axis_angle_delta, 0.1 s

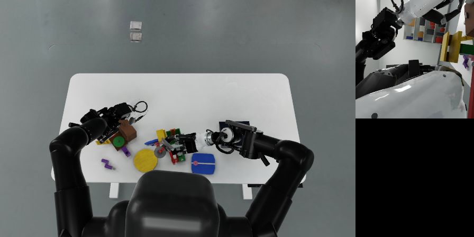R 356 11 224, 16 98 10, 12 8 -99, 15, tips -19 119 200, -20 161 220, -32 110 174, -53 115 167, -72 125 156. L 482 154 128, -21 9 -97, 70 -68 -21, 0, tips 30 123 189, 32 159 196, 39 126 149, 60 131 142, 82 135 135. Camera 15 -40 1221, 40 1 -92, -2 -100 -2

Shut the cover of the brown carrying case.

right position: 0.0 0.0 0.0; rotation: 0.98 0.19 0.09 0.1; gripper: 0.0; thumb: 0.0 0.0 0.0; index: 0.0 0.0 0.0; middle: 0.0 0.0 0.0
left position: 0.7 0.4 -1.0; rotation: 0.30 -0.04 0.95 1.6; thumb: 0.0 -0.1 0.0
